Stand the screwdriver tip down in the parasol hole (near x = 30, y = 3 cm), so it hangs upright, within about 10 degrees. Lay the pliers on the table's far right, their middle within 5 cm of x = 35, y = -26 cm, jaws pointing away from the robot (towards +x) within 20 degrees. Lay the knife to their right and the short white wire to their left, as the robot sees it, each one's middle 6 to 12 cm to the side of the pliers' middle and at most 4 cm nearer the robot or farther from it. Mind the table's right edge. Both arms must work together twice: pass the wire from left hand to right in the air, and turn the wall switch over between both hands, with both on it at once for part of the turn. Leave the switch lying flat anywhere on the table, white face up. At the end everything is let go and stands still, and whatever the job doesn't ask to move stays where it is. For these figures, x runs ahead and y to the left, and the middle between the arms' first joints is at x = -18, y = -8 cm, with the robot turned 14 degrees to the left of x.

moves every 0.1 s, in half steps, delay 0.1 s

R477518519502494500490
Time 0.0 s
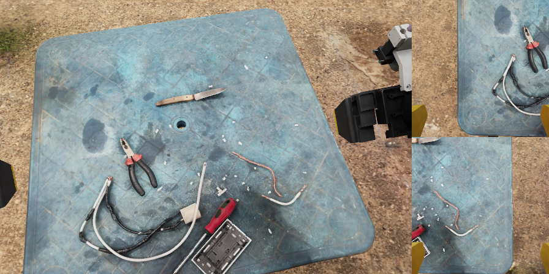C564 R562596307491588547598499520094 L417596278490588546598500520094

R452538537502488500490
R422560559504472503486
R406574570505458505490
R395586575505446505486
R386588571503436505490
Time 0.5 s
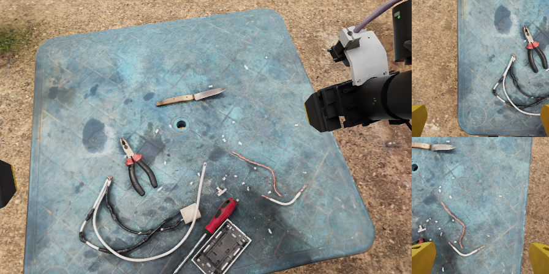C564 R548608321481585549593499538070 L417596278490588546598500520094

R380586570505432505485
R378584570507428505489
R376584567507428505486
R376584567509426507490
R374578569511426508491
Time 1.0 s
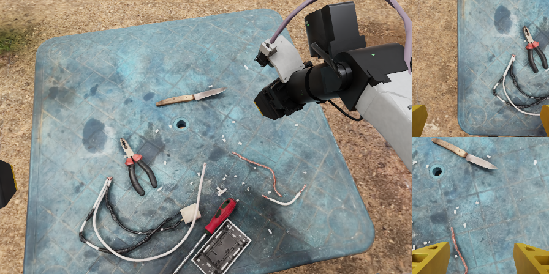C564 R526629338461584539570499572046 L417596278490588546598500520094

R373562575515424510500
R369546583520424513500
R367542586524424516500
R367548584524424516500
R368552580522422516500
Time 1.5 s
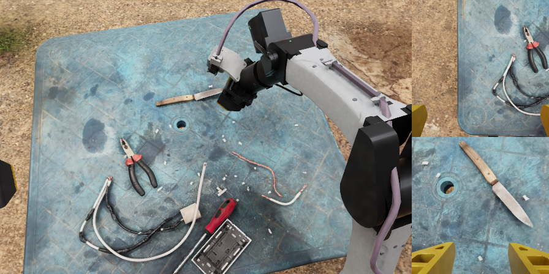C564 R504649355445581521533498594042 L417596278490588546598500520094

R385552559520434513500
R402548543520444515500
R436518520516464513500
R458490512514476512500
R473474506511486510500
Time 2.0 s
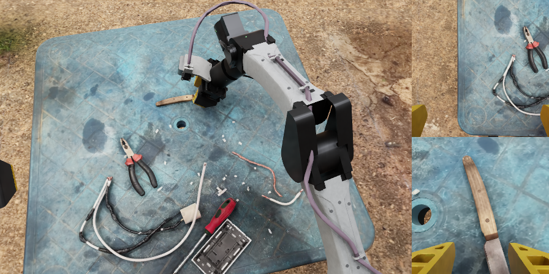C564 R490663363439579507505495600042 L417596278490588546598500520094

R477470506509490509500
R479480503507492509500
R480488499505492509500
R484492499503494507500
R488494500501496504500
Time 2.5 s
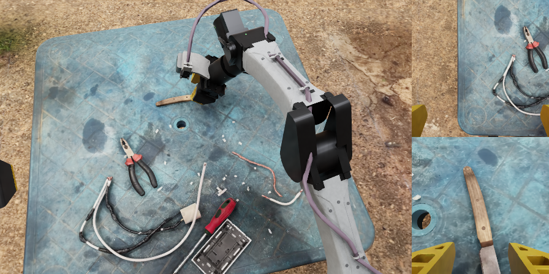C564 R488659364436576507502492600042 L417596278490588546598500520094

R492496501
hold
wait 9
R491516503
R481534503502500500500
R475548504
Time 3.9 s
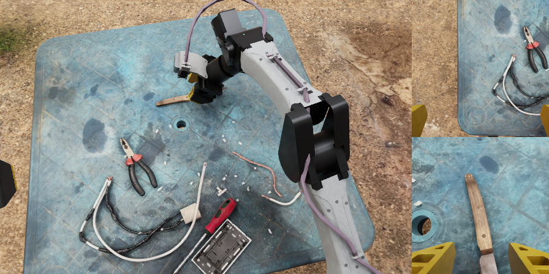C564 R486660365434575509500489599042 L417596278490588546598500520094

R476558496
R485566492492500497500
R491568493491502494500
R497558493493504495500
R496542497494504497500
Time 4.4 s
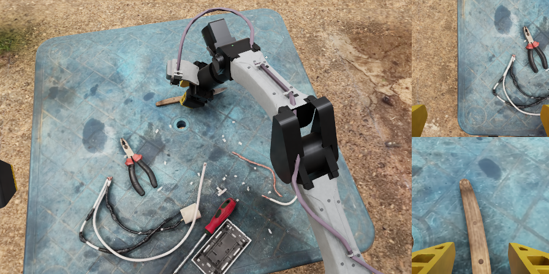C564 R481668365433574508498488599042 L417596278490588546598500520094

R501528496496504497500
R505526497495504495500
R507528495493504495500
R507528493493504495500
R507522495495504495500
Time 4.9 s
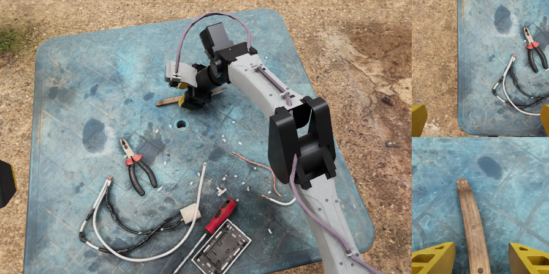C564 R480669365433574508498488599042 L417596278490588546598500520094

R507516497497504495500
R507516497
R507516495
R505510497
hold
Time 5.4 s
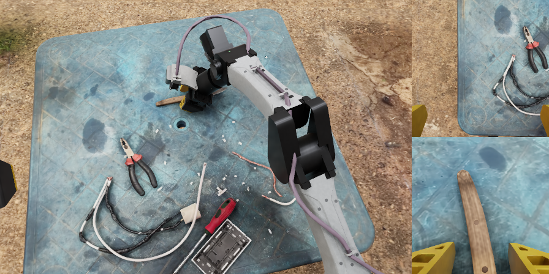C564 R481672364435576507500490600042 L417596278490588546598500520094

R500496502
R500496502
R500496502
R500496502
R500496502
hold
hold
R500496502
R500496502
R500496502
hold
R500496502
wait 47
R500500500500500500460
R500500500500500500460
R500500498500500500481
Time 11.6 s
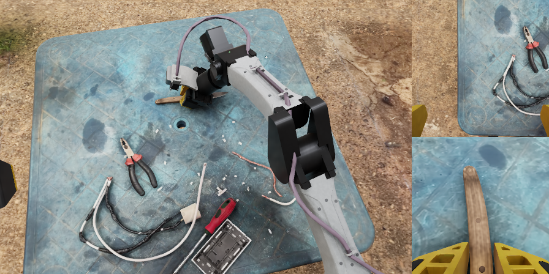C564 R481671365435575508500489599017 L417596278490588546598500520094

R500502498498500500483
R500502498498500500483
R500502498500500500483
R497464506508500503490 L526516504498502500493
R494428509513500506490 L554532506496504501493
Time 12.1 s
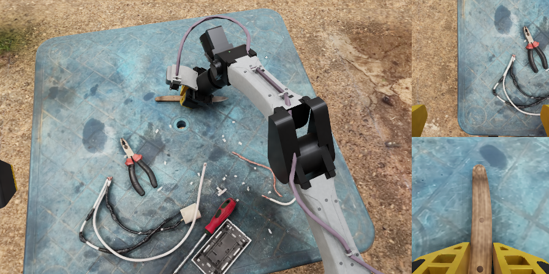C564 R481671365435575508500490599017 L417597279490588546598501519091

R499414506511500506490 L588552508488514502490
R502400502508500503490 L604560506481518505493
R535422497502518502490 L612566508477520506490
R565446500500536502490 L612572510476520508493
R603476490494556499490 L609578515474520508490
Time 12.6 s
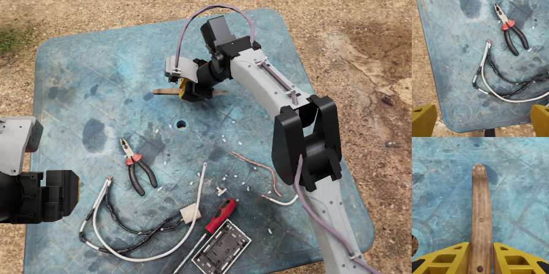C564 R482660364433573513504486599017 L442609281498593536600504496075

R638500496490570496490 L609582515472520510493
R667516496486582496490 L611580516472520510490
R677520494486588496490 L615578514474522510493
R679514492486592496490 L615578514474522510490
R678506490490594496490 L617574516476524508493
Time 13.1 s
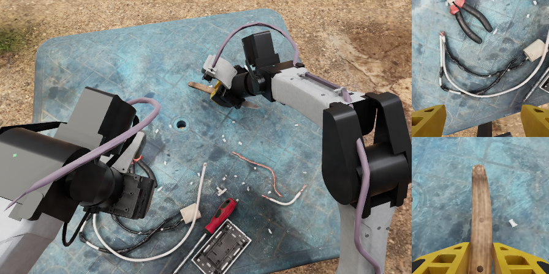C564 R513661362447573543553489584017 L469628283496599512595507470056

R677502492492594499490 L622566523479526507500
R682502490492594499490 L627558526479526505500
R682504488494594499490 L630560523479528503500
R680504486494594497490 L631564517475528502500
R669504484496588497490 L630566512473530502500
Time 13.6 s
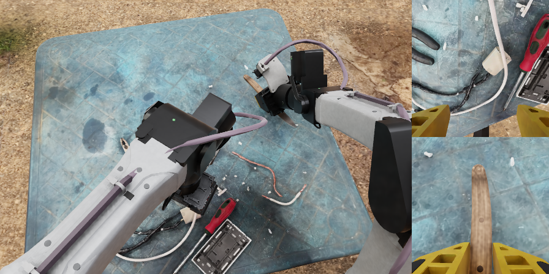C564 R542661361473574561587491549017 L492642287490599498587508451055

R658504485498584498490 L629570514474532500500
R640514484498574498490 L602572508480528499500
R624524481498568498490 L577572502484522498500
R594538482499550496490 L543542499490514496500
R570552481497536495490 L526516500495508495500
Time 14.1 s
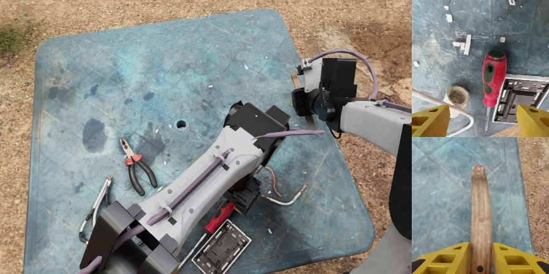C564 R565662361499573568599492511017 L509657289485598486578503437055

R548560479495524495490 L518500501499504494500
R534570475490518496490 L516496501499502494500
R528560474488514496490 L514500498
R526546476488512496490 L514500498
R525534480491512494490 L511500498
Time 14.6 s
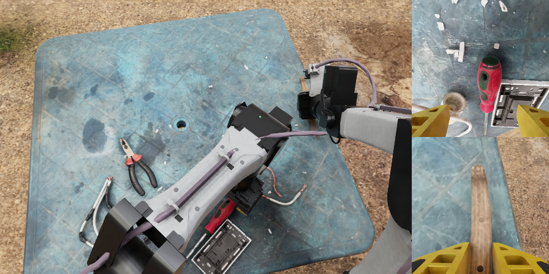C564 R567667361502573568600492505017 L510657289487598486577501437055

R525532480493510495490 L507502497
R525532480493510495490 L505504497
R525532480493510495490 L502504498
R521528483492510497490
R514518490494506497490
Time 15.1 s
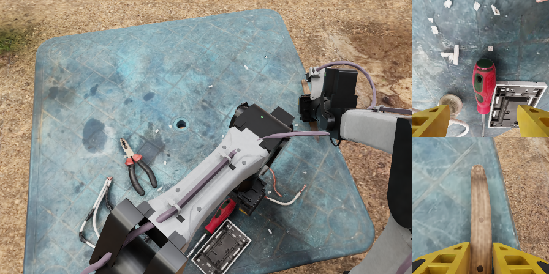C564 R570670359506575566600491502017 L511657289488598485577500436055

R507506495
R503502496
hold
hold
hold
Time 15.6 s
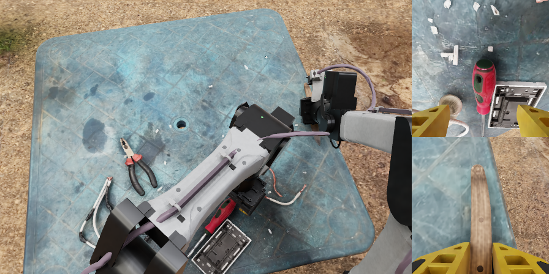C564 R571671358507575565599490501020 L511657289488598485577500436055

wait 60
R500500500500500500526
R500500500500500500526
R500500500500500500519
hold
hold
hold
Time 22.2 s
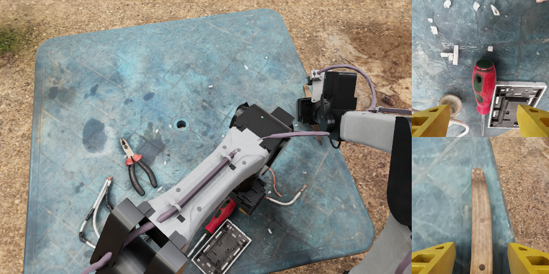C564 R571671358507575565599490501042 L511657289488598485577500436055

R500460490502500500500 L499520496
R498420477506500501500 L497540493500502502500
R497394481508500499500 L490556486
R498394488506500501500 L487560480495502505500
R499440496 L489552480495502505500
R498464512 L491544482
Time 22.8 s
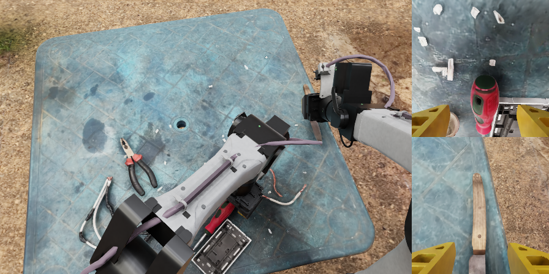C564 R571657352507577563599490501042 L511666289488598485577500436055

R499472520508502499500 L490538484
R499474518506502499500 L488536484
R499474518506500501500 L490526486
R499474520508500501500 L492520487
R497478518508500501500 L492516487
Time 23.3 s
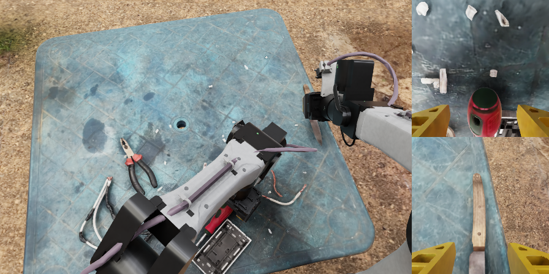C564 R571656353507576564599490501042 L511670288488598486577500436055

R498488510 L492516489
R499490506 L492516487
R499492506 L492516487
R499494504 L495512491
R500496502 L497506495
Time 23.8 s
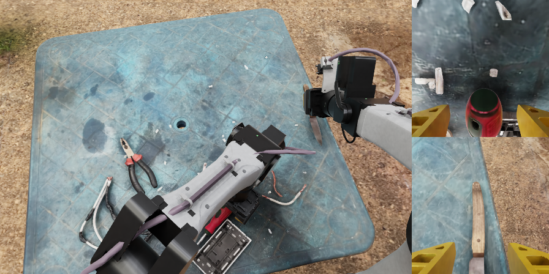C564 R571654354507575565600490501042 L510671287487598484577500436055

L498504498
L498504500
hold
hold
hold
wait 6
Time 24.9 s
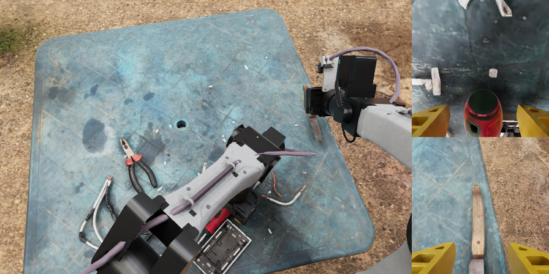C564 R571654355507575566600490500042 L510672287486598484576500435055

hold
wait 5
L502500500500500498460
L500500500500500498460
L500500500500500500467
L500498498500500500472
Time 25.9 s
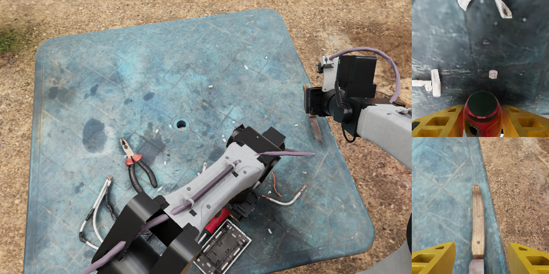C564 R571654355507575566600490500042 L510672287486598484576500435029

L500500498500500500472
L500498500500500500472
L500466500500500498490
L502434502503500496490
L505402507507500491490
L510378516515502484490
